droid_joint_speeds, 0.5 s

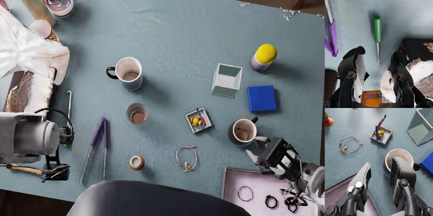R joints 11 -1 -45 -112 -40 -24 -11, 332 -232 152, 41 77 -50, 88 -47 -1, 31. L joints -29 -33 67 -124 128 -44 0, 284 319 84, 16 9 -98, -16 98 6, 39. Camera 189 -6 1039, 23 4 -97, 17 -99 0

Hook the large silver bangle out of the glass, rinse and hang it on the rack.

[0.00, 0.00, 0.00, 0.00, 0.00, 0.00, 0.00, 0.73, 0.36, -0.02, -0.10, 0.07, 0.00, 0.03, -0.47, 0.68]
